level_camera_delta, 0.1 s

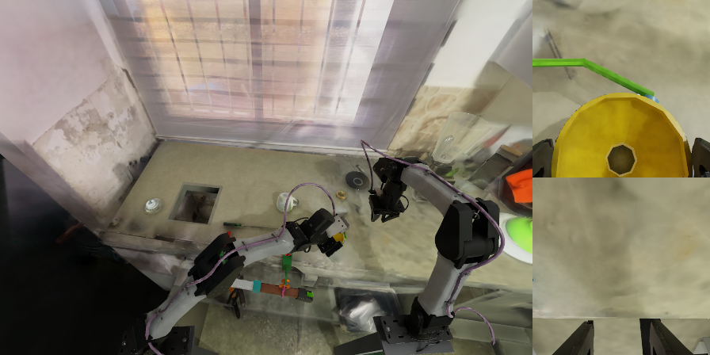R 408 747 425, -2 98 -17, 100 1 -9, 31. L 247 795 382, 70 65 30, 41 -1 -91, 76. Camera 875, 0 77 64, 100 0 0

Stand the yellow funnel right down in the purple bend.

R500500500500500500499 L500467499500500500489
